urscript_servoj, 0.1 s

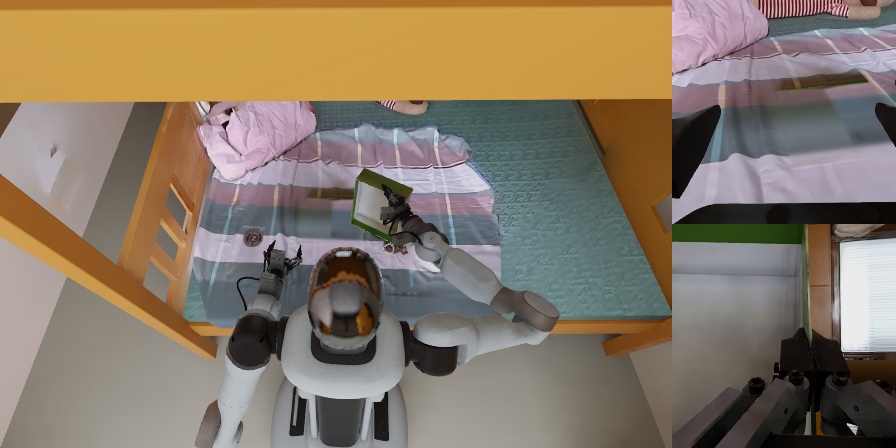R joints -22 29 -33 109 -21 -14 6, 609 -125 346, 87 49 -8, 12 -4 99, 2. L joints 99 -72 -31 -129 -13 12 -2, 423 220 222, 96 -13 -25, -14 -99 0, 98. Camera -198 4 1446, 50 3 -86, 5 -100 0
servoj([-0.3841, 0.5033, -0.5702, 1.9054, -0.3740, -0.2504, 0.1045]) # right
rq_move(249) # right
servoj([1.7300, -1.2507, -0.5404, -2.2575, -0.2280, 0.2163, -0.0408]) # left
rq_move(0) # left

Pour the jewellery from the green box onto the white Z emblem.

servoj([-0.3106, 0.5980, -0.5221, 1.8620, -0.2013, -0.3049, -0.0590]) # right
rq_move(255) # right
